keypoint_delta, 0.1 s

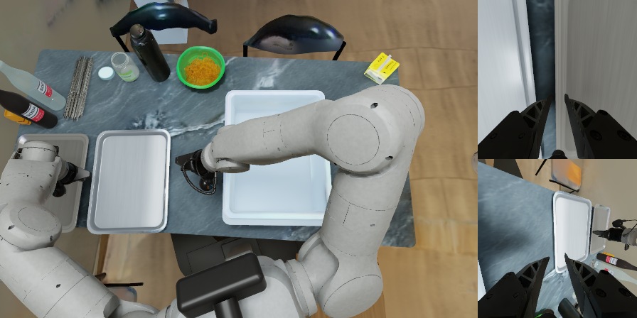R -169 784 162, -57 82 -1, -82 -57 0, 34. L -604 937 160, -15 99 -1, -99 -15 0, 27. Camera 970, -1 97 24, 100 2 0

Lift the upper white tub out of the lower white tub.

R539469501503503500495498500 L526464505501502502518500502
